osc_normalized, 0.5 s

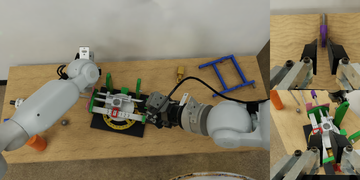R 408 18 467, 41 66 -63, 86 -51 3, 17. L 661 193 243, 50 3 -87, -3 -100 -5, 18. Camera 129 45 1214, 41 -3 -91, -6 -100 0

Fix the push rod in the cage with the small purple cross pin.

[0.000, 0.000, 0.000, 0.000, 0.000, 0.000, 0.64, 0.018, -0.008, -0.051, -0.005, 0.001, 0.003, 0.64]
